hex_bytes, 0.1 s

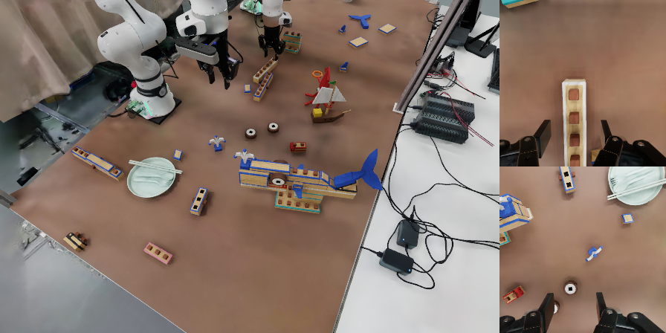R -100 550 703, 0 100 0, -88 0 47, 51. L 102 831 1263, 3 100 1, 83 -2 -55, 59. Camera 901, -1 82 57, 100 1 0

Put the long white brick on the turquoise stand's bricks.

8008008008008008006B88047FF8598088027F8547
